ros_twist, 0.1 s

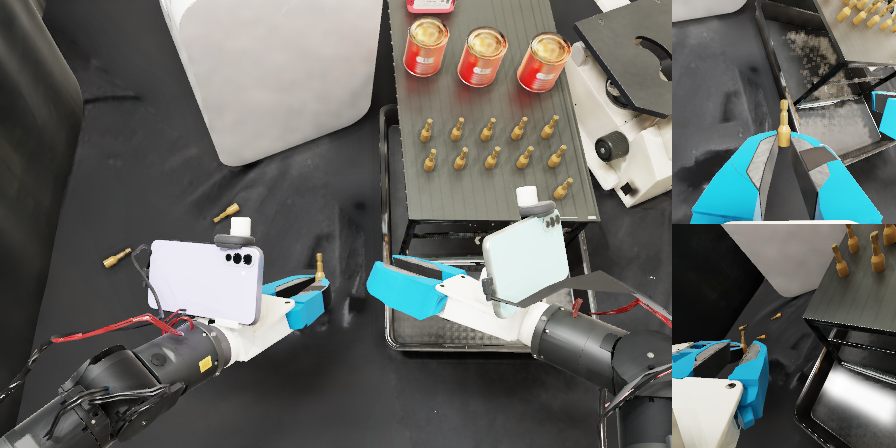R 284 -92 202, 52 69 -51, 40 -72 -57, 26. L 280 -6 149, 53 -53 -66, -28 -85 45, 11. Camera 47 -20 886, 40 -1 -92, 1 -100 2

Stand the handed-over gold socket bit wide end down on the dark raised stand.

right_twist: {linear: {x: -0.001, y: 0.024, z: -0.008}, angular: {x: 0.08, y: 0.01, z: 0.06}}
right_gripper: {position: 0.027}
left_twist: {linear: {x: 0.000, y: 0.000, z: 0.000}, angular: {x: 0.34, y: -0.29, z: -0.38}}
left_gripper: {position: 0.001}
